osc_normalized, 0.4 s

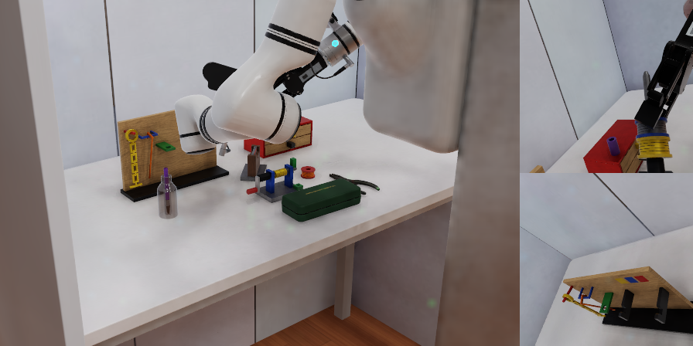R 402 6 189, 40 71 -58, 29 -70 -65, 42. L 395 48 144, 55 -79 -28, -83 -48 -27, 16. Camera -631 852 578, 72 -57 -39, -62 -78 0

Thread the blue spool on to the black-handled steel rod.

[-0.139, -0.110, 0.057, -0.002, -0.005, 0.002, -0.31, 0.000, 0.000, 0.000, 0.000, 0.000, 0.000, 1.00]
